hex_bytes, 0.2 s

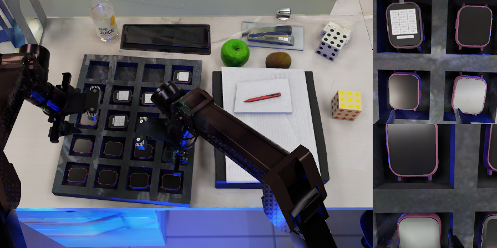R -33 880 364, -21 98 3, 11 0 99, 42. L -265 841 429, 33 94 4, -7 7 -100, 50. Camera 914, 0 90 45, 100 1 0

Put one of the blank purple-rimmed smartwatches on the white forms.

7EF7F982C8097F68028CE8008008008008008006BF
